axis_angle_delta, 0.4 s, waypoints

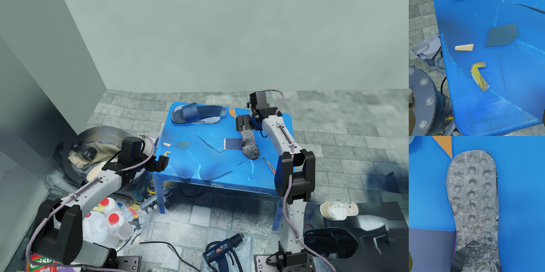R 544 -241 124, 52 2 -86, 5 -100 1, 94. L 396 176 126, 68 -28 -68, -38 -92 0, 94. Camera -109 -41 974, 57 1 -82, -1 -100 -2

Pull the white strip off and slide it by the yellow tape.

right position: 0.1 0.0 -0.2; rotation: 0.52 0.58 0.63 0.4
left position: 0.0 -0.1 0.0; rotation: -0.12 -0.41 -0.90 0.1; gripper: 9.4
